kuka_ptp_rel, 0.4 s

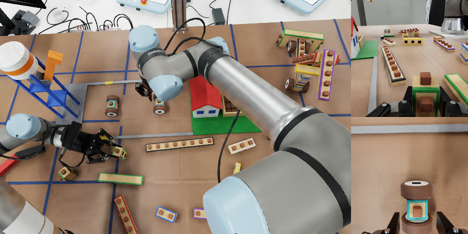R joints 117 -47 70 -114 -90 25, 612 86 75, 0 0 -100, 3 -100 0, 48. L joints -61 -126 -114 -105 45 168, 409 229 44, -25 -95 -18, -97 25 0, 33. Camera 192 -19 828, 41 5 -91, 0 -100 -5

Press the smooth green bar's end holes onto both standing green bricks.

R: GRIP(48.3)
L: PTP_REL {A1 1.17, A2 -0.24, A3 1.45, A4 -1.50, A5 1.13, A6 0.42}
L: GRIP(47.5)
